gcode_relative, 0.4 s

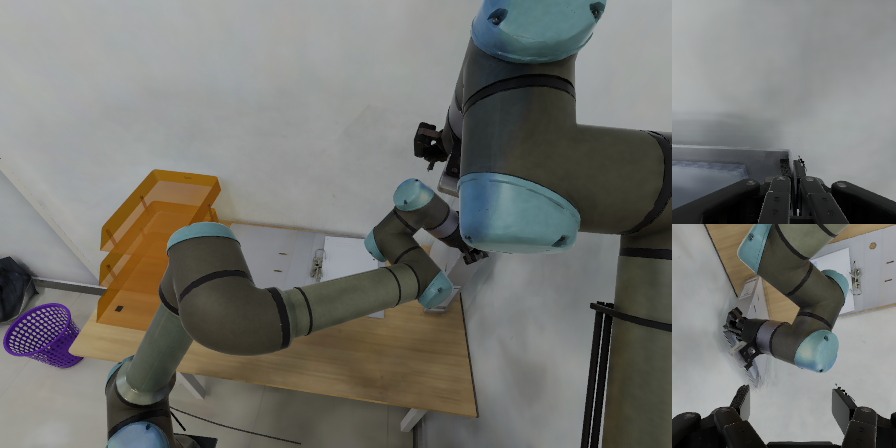R 372 -216 678, 55 -15 -82, 30 95 3, 69. L 503 -409 329, 8 -75 -65, -100 -4 -9, 5. Camera -62 -56 986, 69 4 -73, 10 -99 4

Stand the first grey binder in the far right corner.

T1 G91 G1 X0.0 Y0.0 Z0.0 A0.0 B0.0 C0.0 S69.0
T2 G91 G1 X0.1 Y0.0 Z-0.5 A0.0 B0.0 C0.0 S22.0
